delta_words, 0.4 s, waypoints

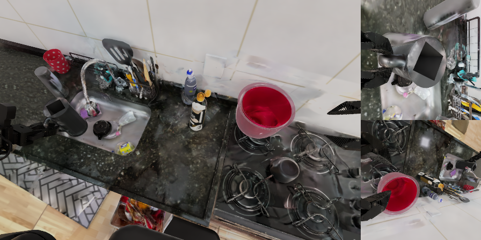R 396 448 219, -56 73 39, 27 -28 92, 59. L -559 746 355, 29 75 60, 91 -3 -40, 24. Camera 815, 0 89 46, 100 0 0

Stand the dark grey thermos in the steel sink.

R right 0 tipaway 0 open 1 L right 4 down 54 away 8 tipaway 0 close 24
